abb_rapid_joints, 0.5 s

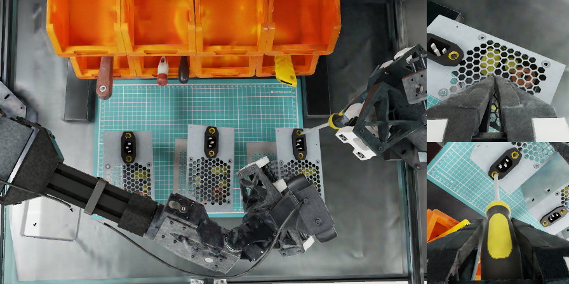R joints 11 -26 18 -3 84 -126, -45 -200 298, 0 24 -97, -74 66 16, 25. L joints -25 41 -33 49 61 -68, -136 -153 165, 43 -62 -65, -87 -48 -11, 0. Camera -161 1 806, 16 -2 -99, -2 -100 2
T_ROB_R: MoveAbsJ [11.4,-26.1,18.2,-2.8,83.7,-125.7], vmax, fine, tool0;
T_ROB_R: g_MoveTo 25.2;
T_ROB_L: MoveAbsJ [-24.8,41.5,-32.9,49.0,60.9,-67.9], vmax, fine, tool0;
T_ROB_L: g_MoveTo 0.0;

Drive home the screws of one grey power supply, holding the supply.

T_ROB_R: MoveAbsJ [10.6,-26.2,18.9,-2.7,82.9,-126.5], vmax, fine, tool0;
T_ROB_R: g_MoveTo 0.0;
T_ROB_L: MoveAbsJ [-24.8,41.6,-33.2,48.2,61.6,-67.6], vmax, fine, tool0;
